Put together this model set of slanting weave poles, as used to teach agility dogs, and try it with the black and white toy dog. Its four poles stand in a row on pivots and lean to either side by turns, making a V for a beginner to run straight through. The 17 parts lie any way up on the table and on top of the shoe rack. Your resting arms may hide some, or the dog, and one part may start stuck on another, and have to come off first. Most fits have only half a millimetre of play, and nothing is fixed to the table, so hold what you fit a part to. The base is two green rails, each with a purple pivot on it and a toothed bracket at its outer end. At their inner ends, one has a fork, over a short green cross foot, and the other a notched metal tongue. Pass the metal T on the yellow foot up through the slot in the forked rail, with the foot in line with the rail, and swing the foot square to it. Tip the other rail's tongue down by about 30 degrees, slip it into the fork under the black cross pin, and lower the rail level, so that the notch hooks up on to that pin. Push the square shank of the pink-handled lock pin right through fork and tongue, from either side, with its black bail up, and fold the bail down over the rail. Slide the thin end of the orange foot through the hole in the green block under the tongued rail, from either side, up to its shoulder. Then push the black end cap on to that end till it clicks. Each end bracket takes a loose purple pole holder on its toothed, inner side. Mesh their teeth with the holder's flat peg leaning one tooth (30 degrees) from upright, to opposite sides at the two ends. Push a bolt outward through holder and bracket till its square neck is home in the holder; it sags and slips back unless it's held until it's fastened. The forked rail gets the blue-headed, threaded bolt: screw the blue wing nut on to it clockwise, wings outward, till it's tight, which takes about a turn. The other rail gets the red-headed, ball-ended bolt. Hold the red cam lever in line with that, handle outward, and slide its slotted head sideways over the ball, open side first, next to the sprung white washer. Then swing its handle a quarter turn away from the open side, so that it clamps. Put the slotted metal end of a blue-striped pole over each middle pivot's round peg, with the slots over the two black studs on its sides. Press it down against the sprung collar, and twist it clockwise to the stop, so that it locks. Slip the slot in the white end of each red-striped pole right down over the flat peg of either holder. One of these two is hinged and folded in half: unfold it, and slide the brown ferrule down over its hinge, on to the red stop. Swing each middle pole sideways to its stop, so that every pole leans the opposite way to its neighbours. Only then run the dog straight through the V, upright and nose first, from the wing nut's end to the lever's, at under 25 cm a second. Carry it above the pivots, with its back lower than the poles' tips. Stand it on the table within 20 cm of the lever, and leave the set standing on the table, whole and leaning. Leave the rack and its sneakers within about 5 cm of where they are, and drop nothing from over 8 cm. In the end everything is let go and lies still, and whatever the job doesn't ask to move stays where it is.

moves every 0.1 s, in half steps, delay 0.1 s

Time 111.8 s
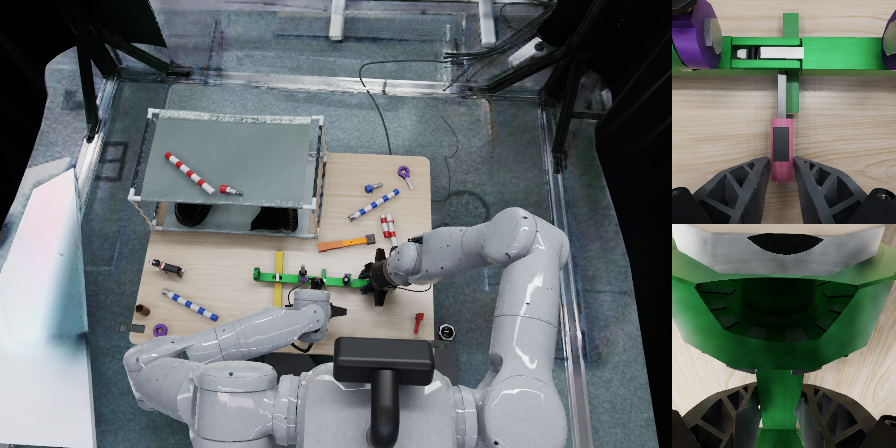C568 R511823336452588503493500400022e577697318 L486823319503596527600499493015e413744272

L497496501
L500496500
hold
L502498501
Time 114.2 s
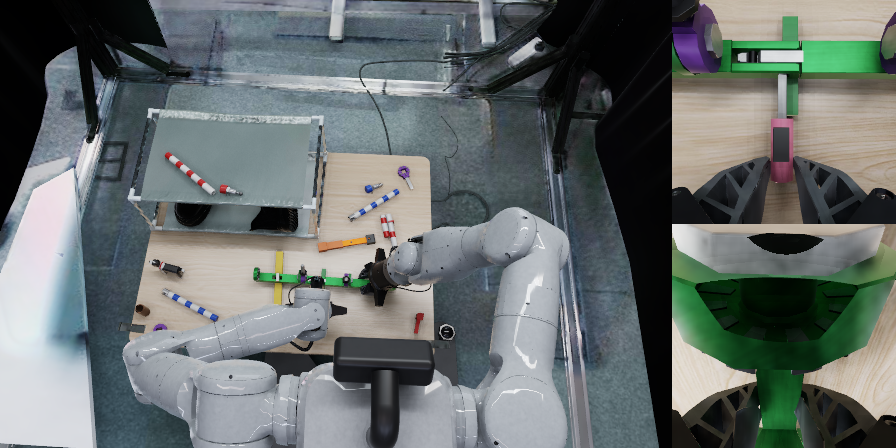C568 R511823336452588503493500400022e576697318 L486823320503596527600499493014e412742274

L501500513
L500500509
L499500506
L498500505
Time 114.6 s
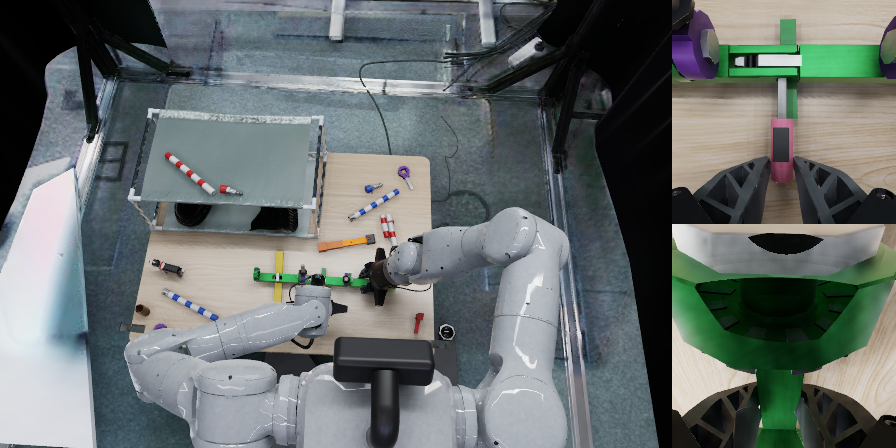C568 R511823336452588504493500400022e577697318 L486823321503596527600499492015e413743275

L498500505
L498500505
L499500506
L499500506
L498500505
L498500505
L498500505
L499500506
L499500506
L498500505
L498500499
L498500495
L500500491
L499500488500498500490
L499500487
L499502487
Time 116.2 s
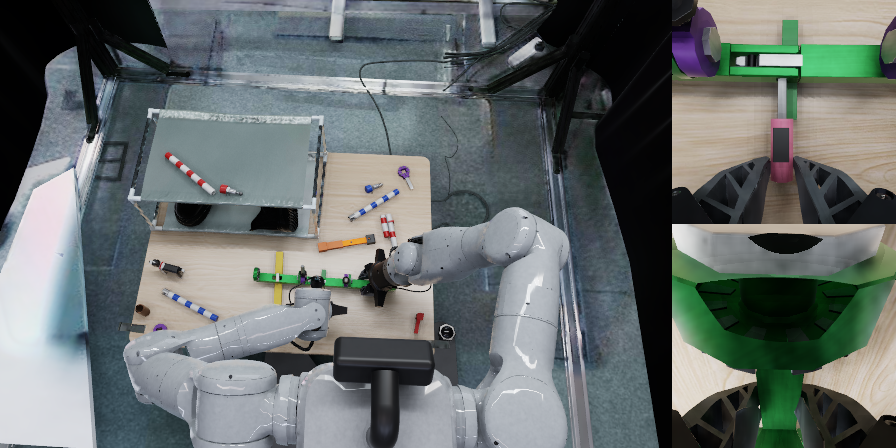C568 R511823335452588503493499400022e577697318 L486823320503596527600499494014e412743274

R502500505 L500502489
R500500504 L501500492
L501500494
L500500496
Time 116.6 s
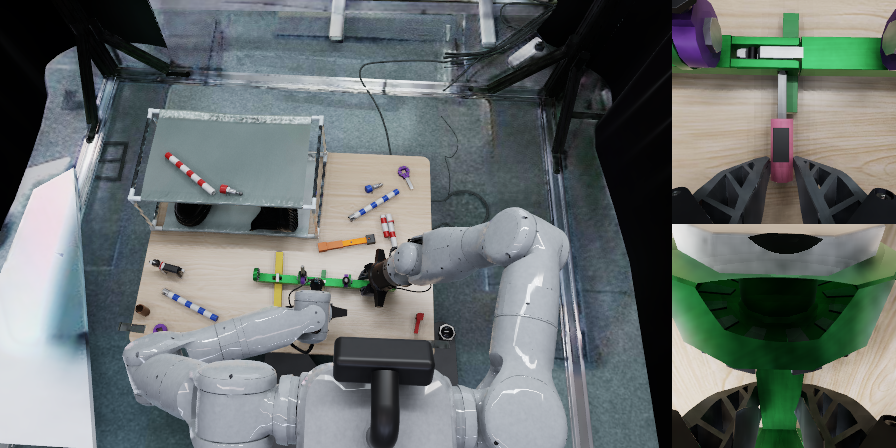C568 R511823335452588503493499400022e576697318 L486823319503596527600499494014e412743273

hold
L503500497
L503500497
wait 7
R497500501
R496500500
R496500500
hold
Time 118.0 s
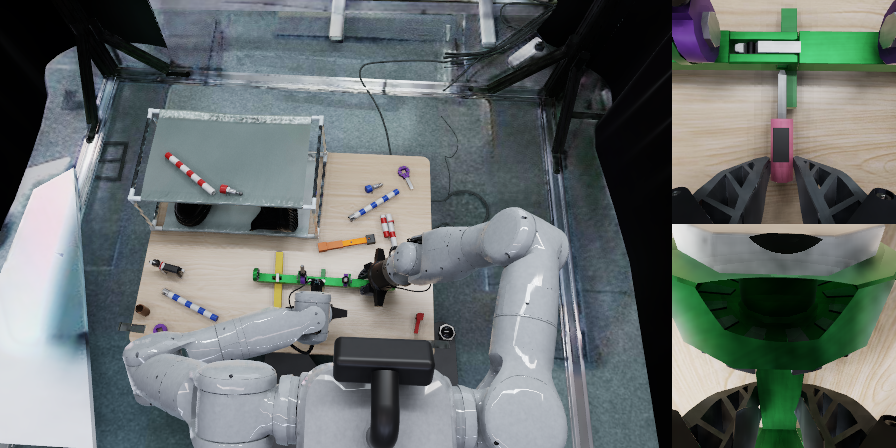C568 R510823336452588503493500400022e576697318 L486823318503596527600499494014e412742273

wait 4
L497500501
L496498500
L496498500
hold
hold
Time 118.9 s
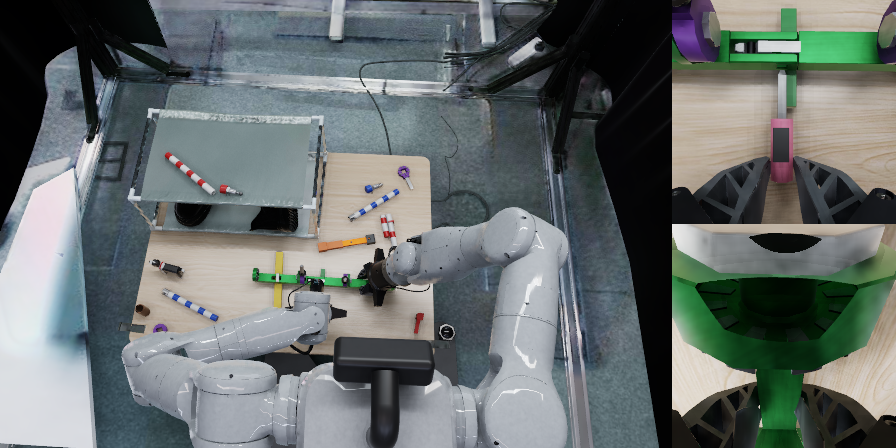C568 R510823336452588503493500400022e576697318 L485823318503596527600499493014e412742273

hold
L499500506
L500500511
L498500514
L501500513
L502500510
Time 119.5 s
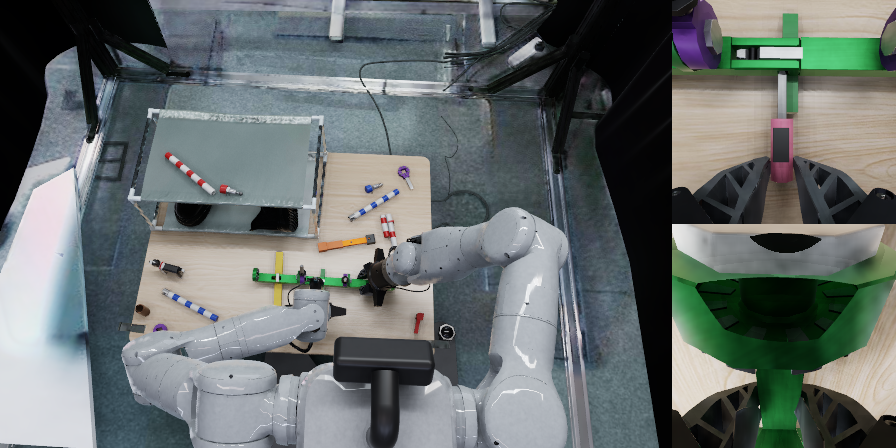C568 R510823336452588503493500400022e576697318 L485823320503596527600499493014e412742274

L501500507
L500502504
L500502504
L498502504
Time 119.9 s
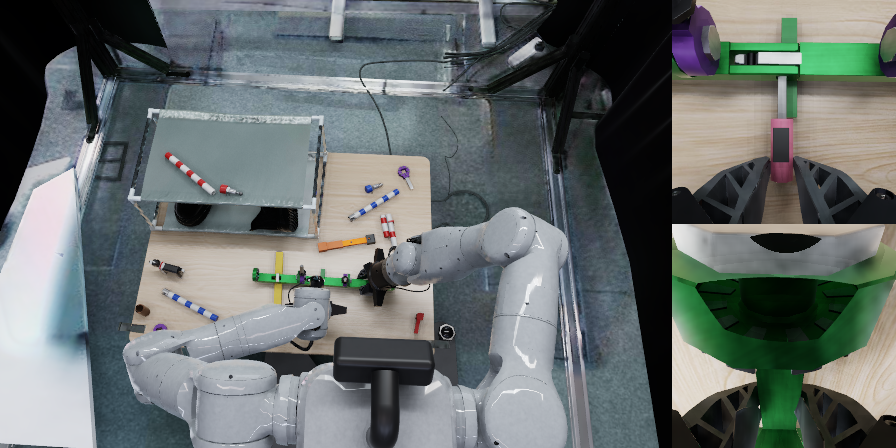C568 R510823336452588503493500400022e576697318 L486823320503596527600499494014e412742274

L496500505
L496500505
L496498505
L498498505e499494513
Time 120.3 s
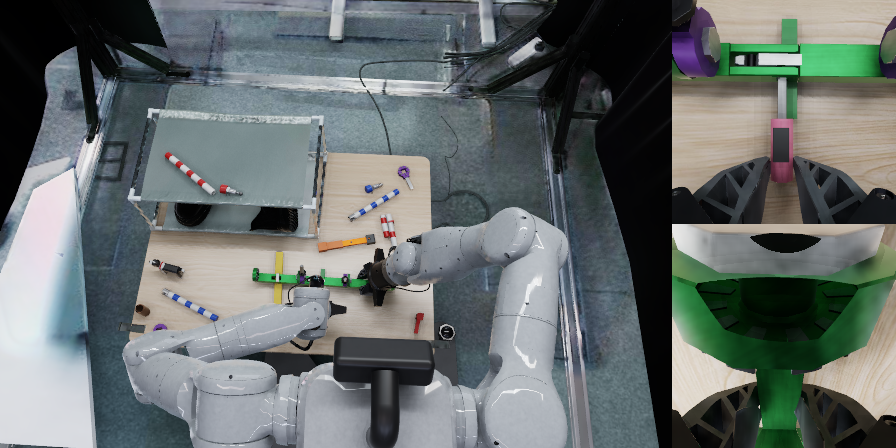C568 R510823336452588503493500400022e576697318 L486823320503596527600499493014e412742275

L499498506e500494515
L500498504
L500500504
L500500504
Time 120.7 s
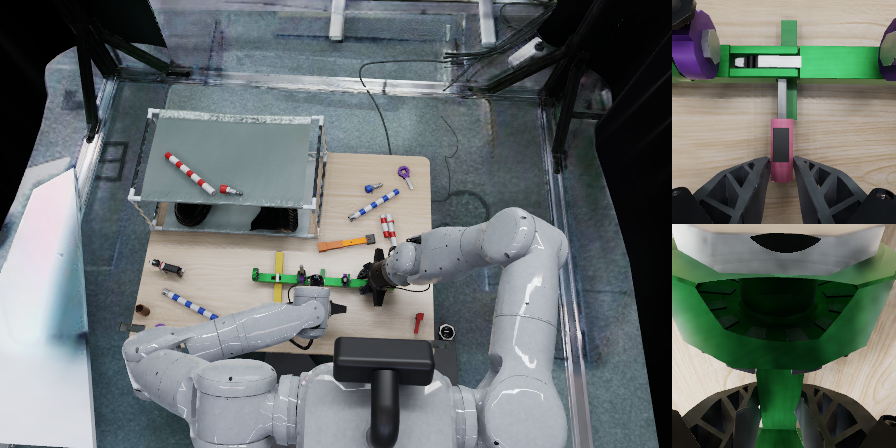C568 R510823336452588503493500400022e576697318 L486823321503596526600499493014e412741276

L500502504
L500502504
L498502504
L498502504
L496500505
L496500505
L498498505
L498498505e501494513
L499498506e501494513
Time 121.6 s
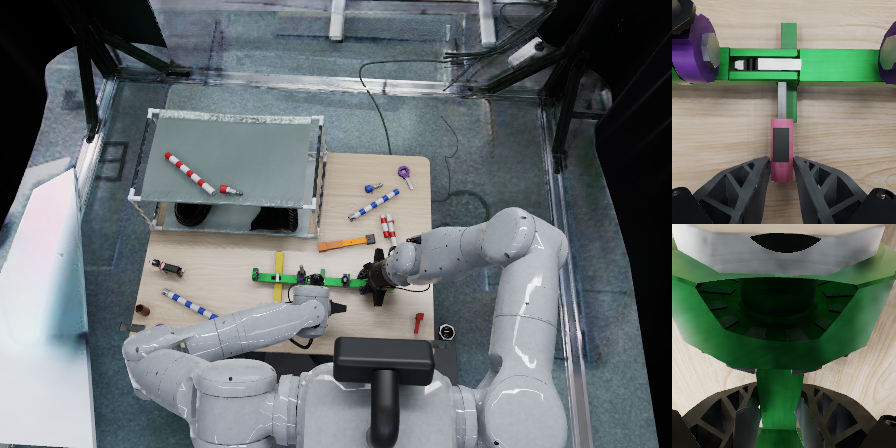C568 R510823336452588503493500400022e576697318 L486823321503596526600499494014e412741276

L500500511
L501502513
L500500511
L499500506
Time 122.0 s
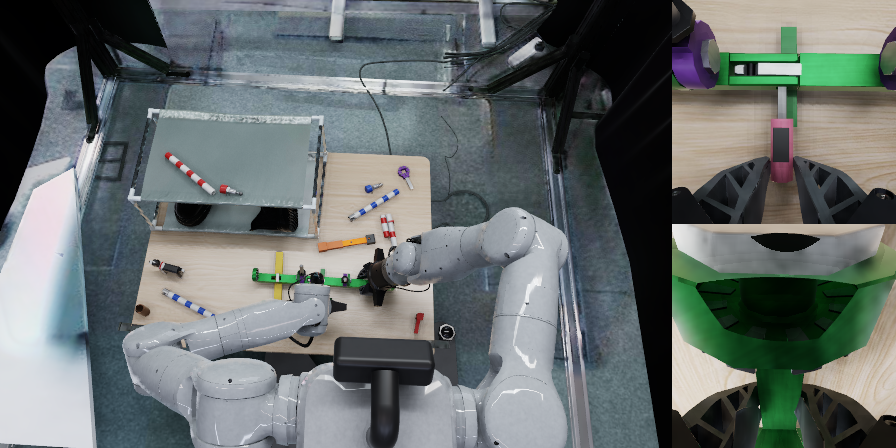C568 R510823336452588503493500400022e576697318 L486823322503596526600499493014e412741278

L499500506
L498500505
L498500504
L500500504
L500500504
L498500504
L498500504
L498500504
L500500504
L500500504
L498500504
L499500497
L498500490
L497500492
L499500488
L499500488
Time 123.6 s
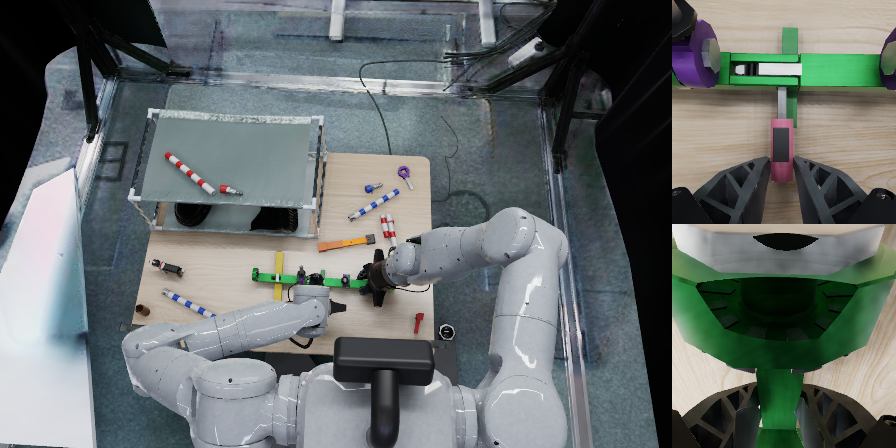C568 R510823335452588503493499400022e576697318 L485823321503596527600499494014e412740277

L499502487
L499502487
L500500485
L498500484
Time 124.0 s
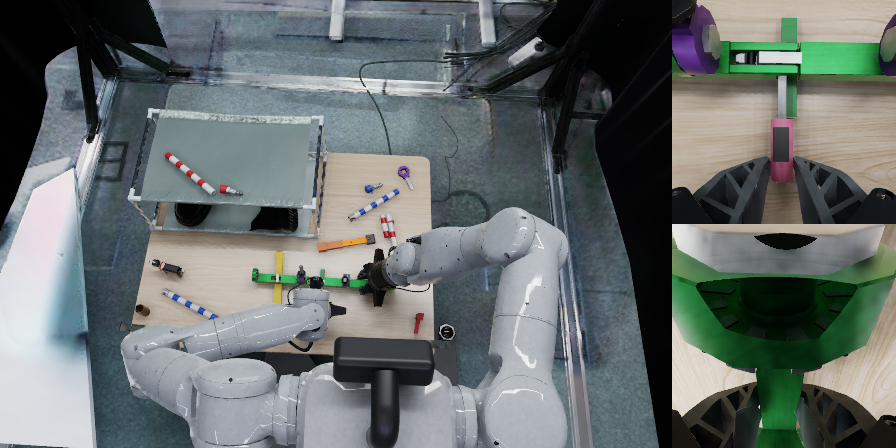C568 R510823336452588503493500400022e576697318 L485823319503596527600499494014e411740276

L498500490
L498502495
hold
hold
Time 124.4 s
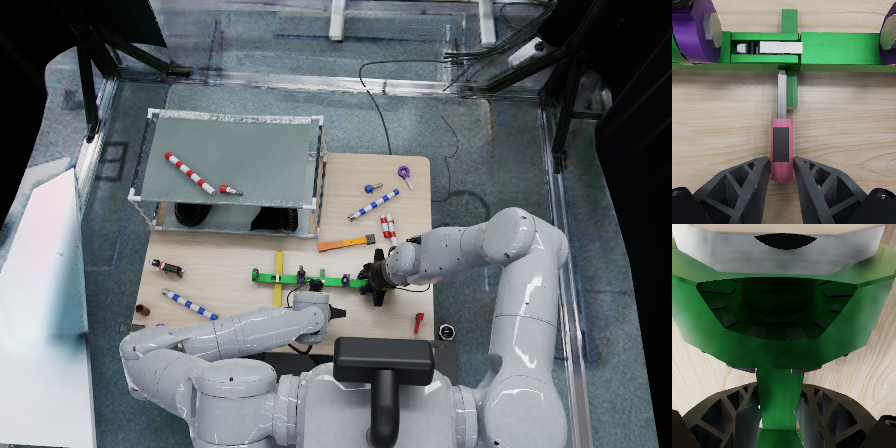C568 R510823336452588503493500400022e576697318 L485823318503596527600499494014e411740276

hold
L500500500
L499500502500498500490
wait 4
L499500506
L501500512
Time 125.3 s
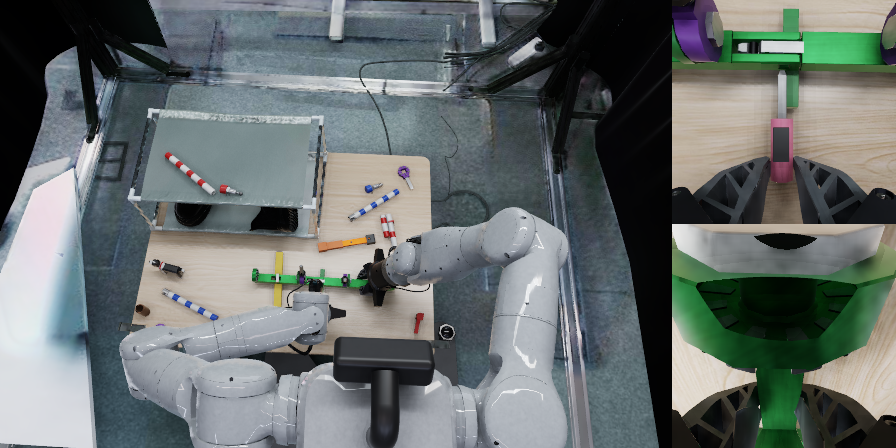C568 R510823336452588503493500400022e576697318 L485823318502596527600499495014e411740276

L503500514
L503500512
L500500509
L501498507
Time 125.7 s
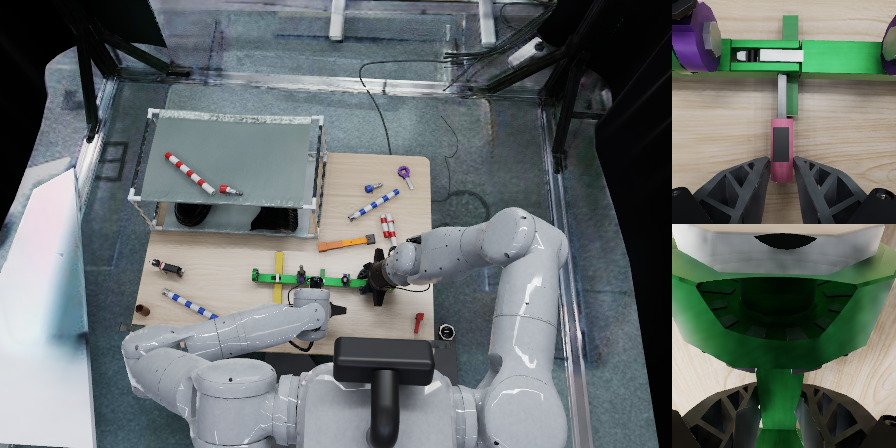C568 R510823336452588503493500400022e576697318 L485823320502596527600499495014e412741277

L499500506
L499502506
L498502505
L496502505
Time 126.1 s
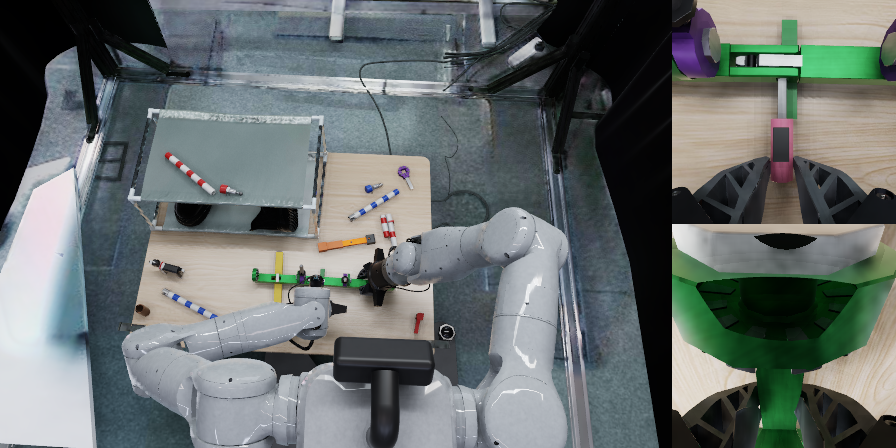C568 R510823336452588503493500400022e576697318 L486823321503596527600499494015e412741277

L496500505
L496498505
L498498505
L499498506
L500498509e499494513
L500500509e501494513
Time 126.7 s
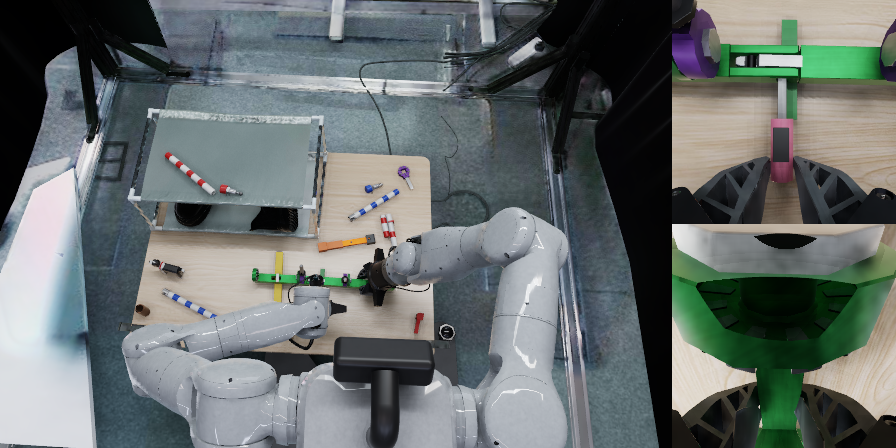C568 R510823336452588503493500400022e576697318 L486823321503596526600499495014e412740277

L499502508
L498502504
L497502503
L496502505
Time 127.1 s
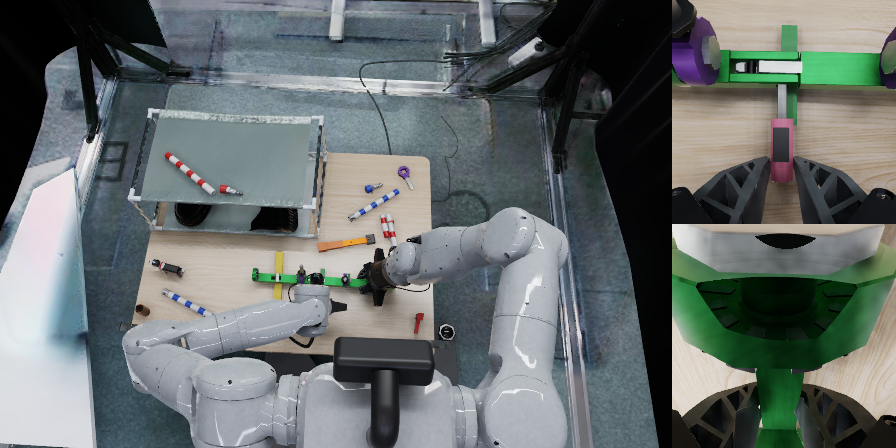C568 R510823336452588503493500400022e576697318 L486823322503596527600499495014e412740279

L496500505
L496500505
L498498505
L498498505
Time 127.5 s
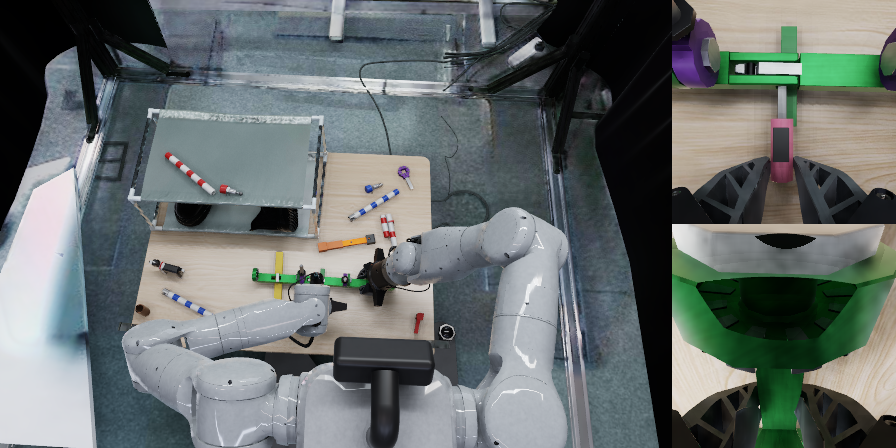C568 R510823336452588503493500400022e576697318 L486823322503596527600498494014e412740279

L499500508
L499500513
L498500514
L497500516
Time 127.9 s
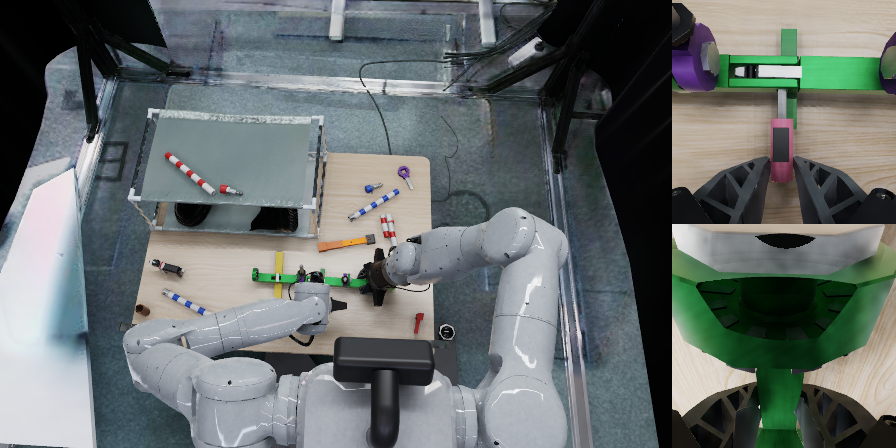C568 R510823336452588503493500400022e576697318 L486823323503596526600499494014e412740279

L497500516
L497502516
L497502516e501492513
L499500517e500492515
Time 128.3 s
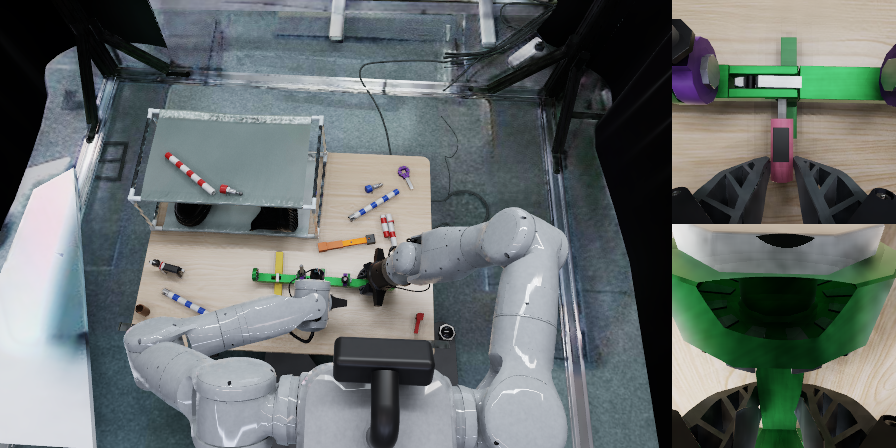C568 R510823336452588503493500400022e576697318 L486823325503596526600499494015e413740280

L497500512
L497502507
L498502504
L498502504
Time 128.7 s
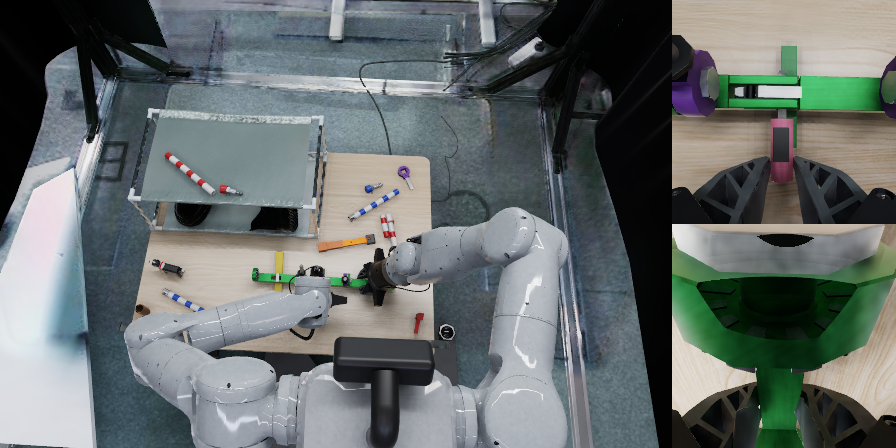C568 R510823336452588503493500400022e576697318 L486823326503596527600499494015e413739282

L497502503
L497502503
L497502503
L498500504
L498500504
L497502503
L497502503
L497502503
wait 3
L498500505
L499502508
L498502510
L498502510
L498502510
L498502510
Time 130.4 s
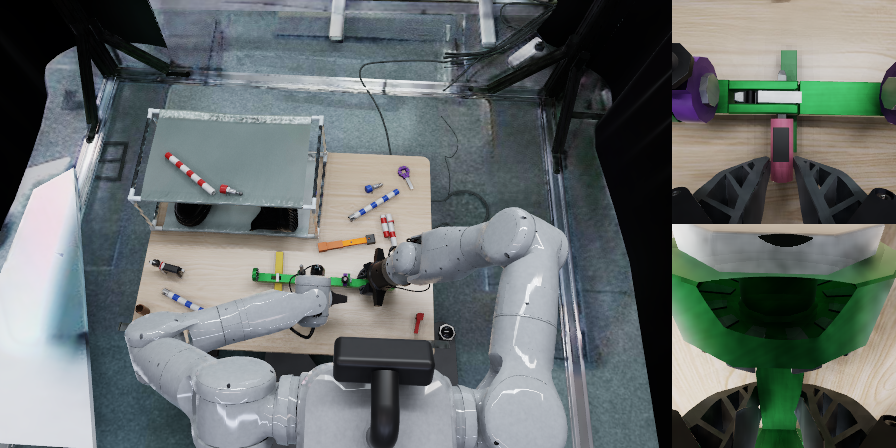C568 R510823336452588503493500400022e576697318 L486823327503596527600499494015e413739282

L498502510
L497502507
L498502505
L498502505
L498502505
L498502505
L498502505
L498502505
L498502505
L498502505
L498502505
L498502505
L498502505
L498502505
L498502505
L498502505502500501514
L498502505502500501508
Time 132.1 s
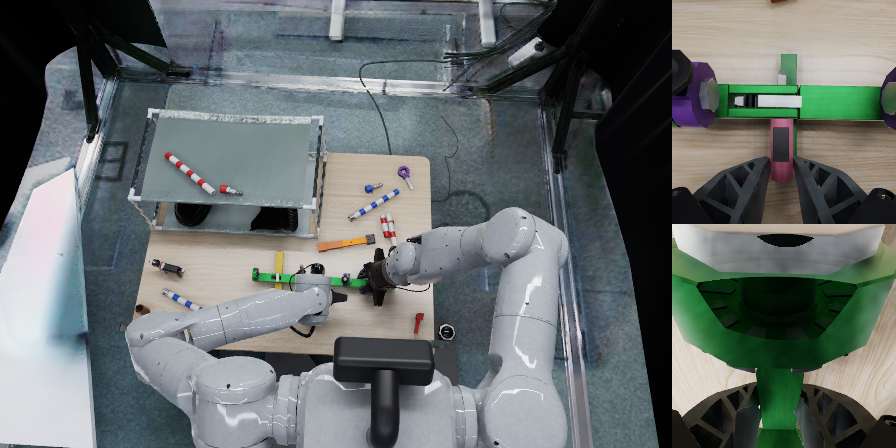C568 R510823336452588503493500400022e576697318 L486823328503596527600499494017e413739282

L497502503
R500500504
R500500504
R500500504
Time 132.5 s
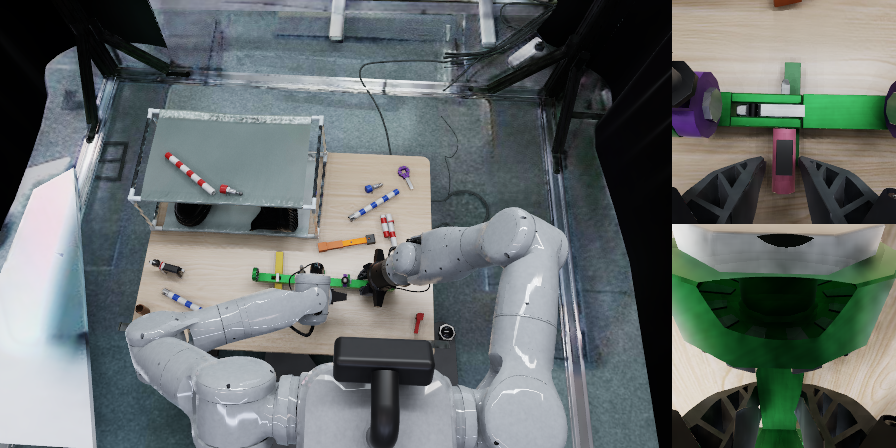C568 R510823336452588503493500400022e576697318 L486823328502596527600499494022e413739282

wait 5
L501482494
L500466489
L504460495501500498484
L504462506501498498484
L501476507500498500487
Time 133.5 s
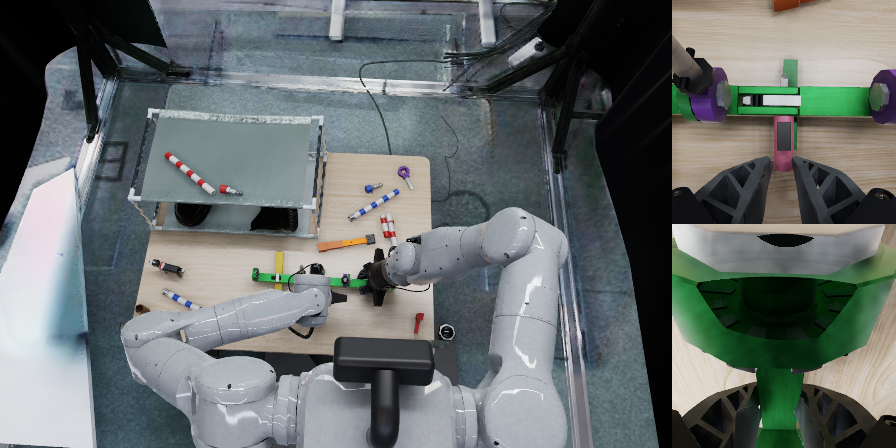C568 R510823336452588503493500400022e576697318 L486817326502596527600499494003e412738282

L501490507
hold
hold
L503494514
L504490526
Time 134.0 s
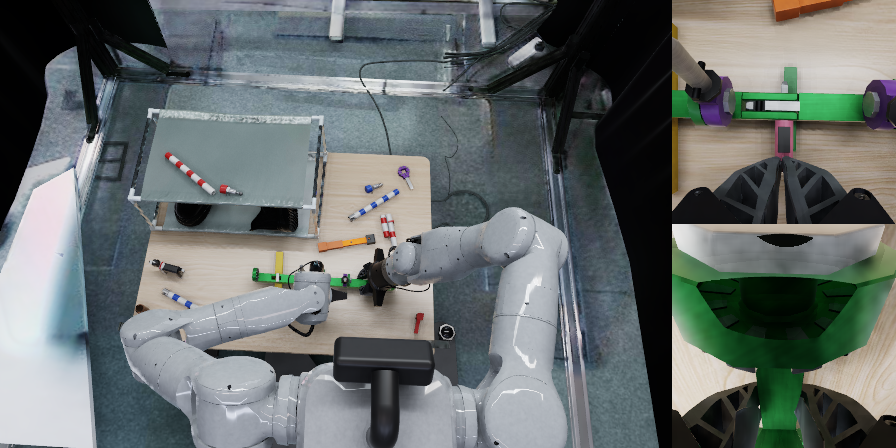C568 R510823336452588503493500400022e576697318 L486815328502596527600499495000e412737283

L502492536
L501494538
L499498537e506490522
L501502533e506490522
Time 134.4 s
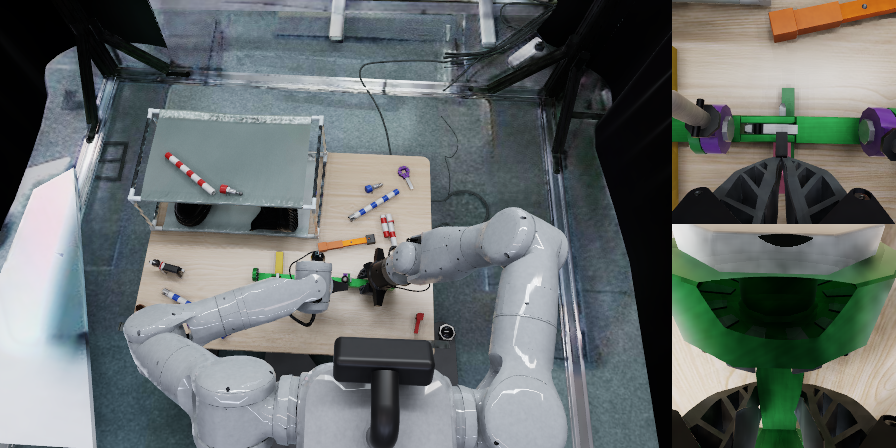C568 R510823336452588503493500400022e576697318 L487814334502596527600499495000e414737286

L500506524
L499508517
L499510513
L500508511
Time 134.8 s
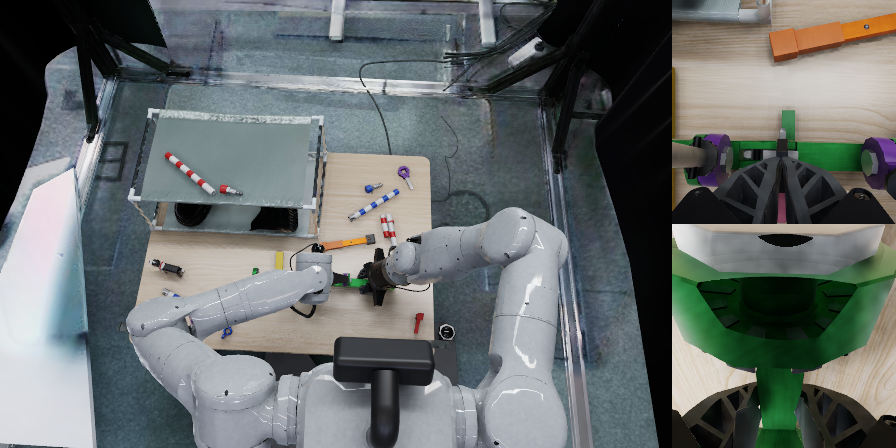C568 R510823336452588503493500400022e576697318 L487815338502596527600499495000e415736288

L500508509
L500508509
L499510508
L499508506
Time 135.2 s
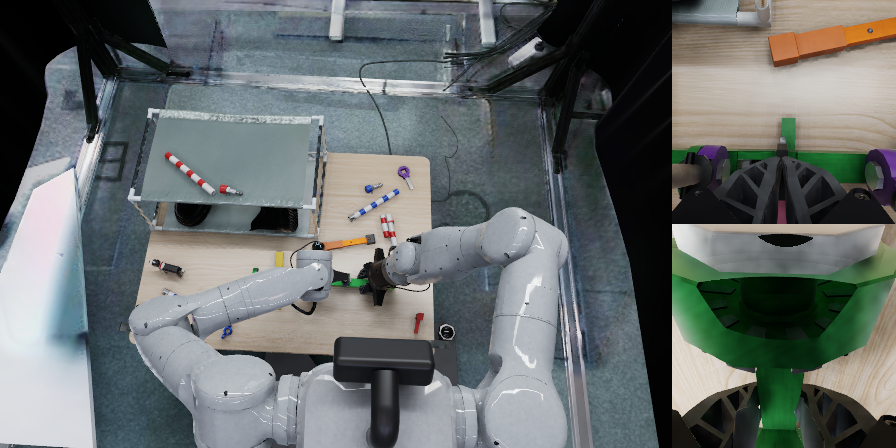C568 R510823336452588503493500400022e576697318 L487817340502596527600499495000e415736289

L498506504
Le499492508
Le499492508
hold
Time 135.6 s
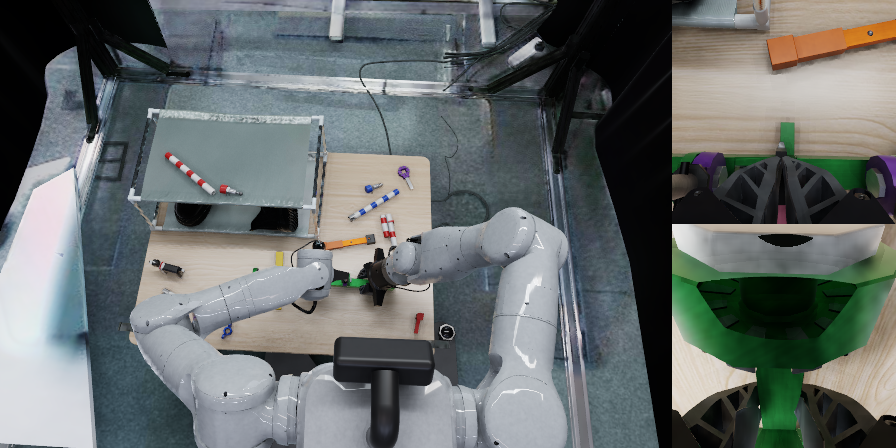C568 R510823336452588503493500400022e576697318 L487817340502596528600499495000e416736290

hold
hold
R501500498500500500516
R501500498500500500516
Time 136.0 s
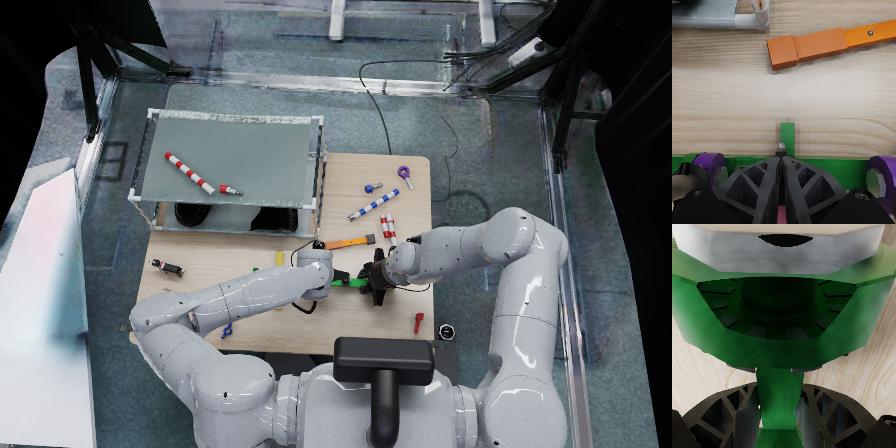C568 R510823336452588503493500400025e576697318 L487817340502596527600499495000e416736290

R500500500500500500512
hold
hold
hold
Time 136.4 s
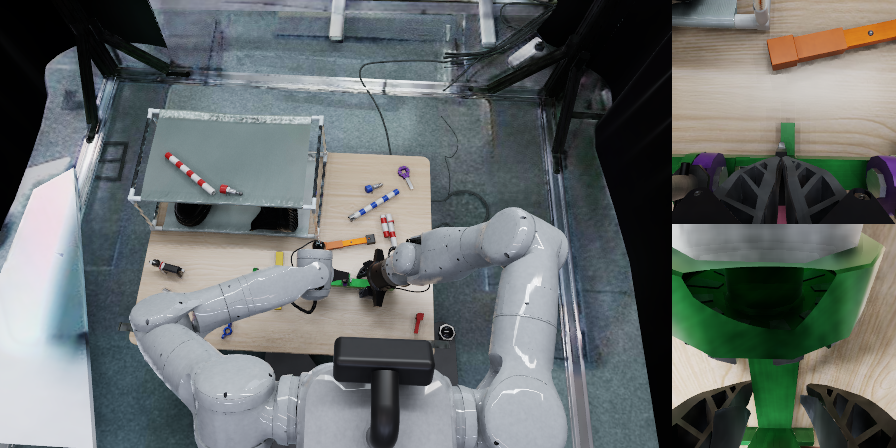C568 R510823336452588503493500400036e577696318 L487817340502596527600499495000e416736290

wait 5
R513478499
R524456500
R533448514500496496500
R534452528501494494500
R529472554502490490500
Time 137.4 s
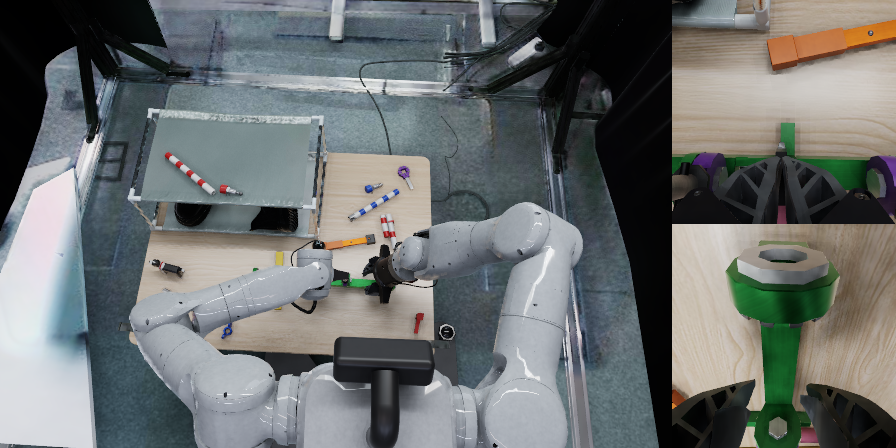C568 R515814338453588502495499400036e578690318 L487817340502596527600499495000e416736290

R525490568502488486500
R520496574505488485500
R519498572504486486507
R519500572504486486507
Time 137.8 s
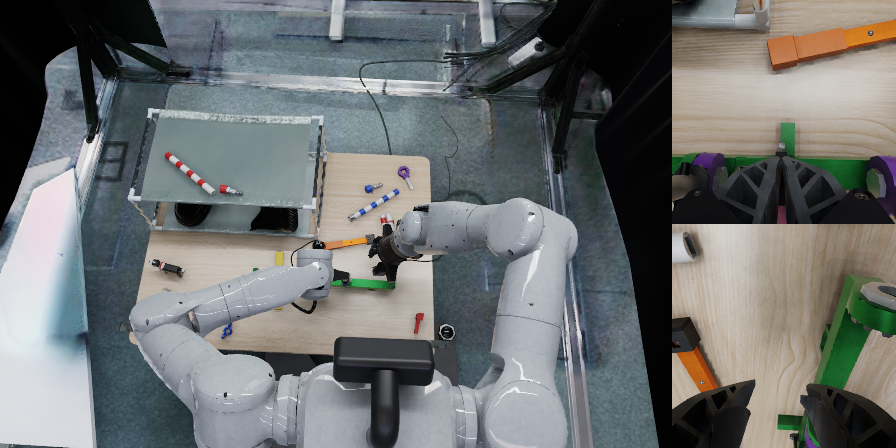C568 R519813351462592498505500400039e574688318 L487817340502596527600499495000e416736290

R517502566503488488505
R509502539501492492500
R508504532501494492500
R510504528499494493500
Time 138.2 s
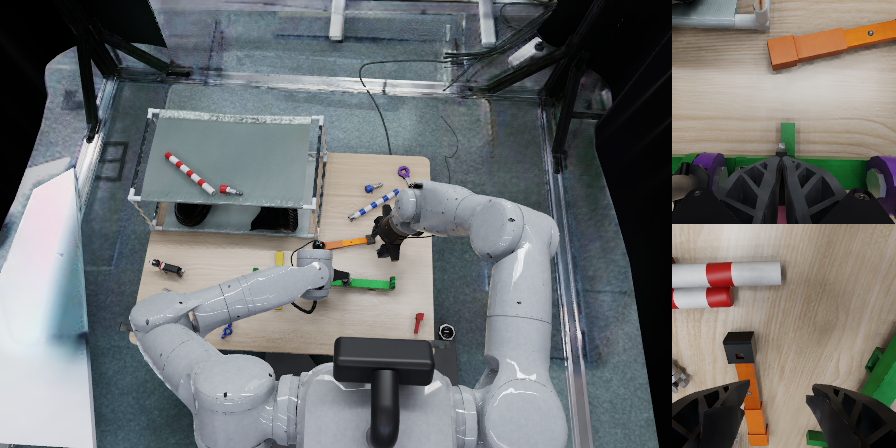C568 R521813360468595497511500401044e569691319 L487817340502596527600499495000e416736290

R510502533501494494500
R508502526501494494500
R505502518500496496500
R504504515502496496500
